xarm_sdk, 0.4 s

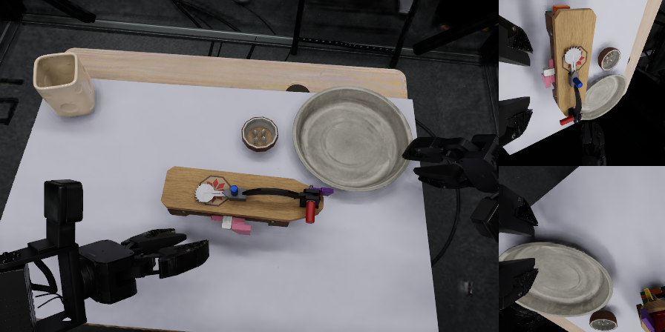R 488 -264 78, 32 52 -79, 42 67 61, 31. L 294 121 154, 47 -66 -59, -31 -75 58, 43. Camera 155 21 759, 41 3 -91, 7 -100 0
right.set_servo_cartesian([487.7, -264.2, 78.0, 142.1, -0.1, 148.1])
right.set_gripper_position(320)
left.set_servo_cartesian([293.7, 121.1, 154.4, 135.3, -33.7, 6.0])
left.set_gripper_position(444)

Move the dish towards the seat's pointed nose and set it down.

right.set_servo_cartesian([487.7, -263.4, 72.5, 142.0, -0.2, 148.1])
right.set_gripper_position(311)
left.set_servo_cartesian([293.7, 121.1, 154.3, 135.4, -33.7, 6.0])
left.set_gripper_position(449)
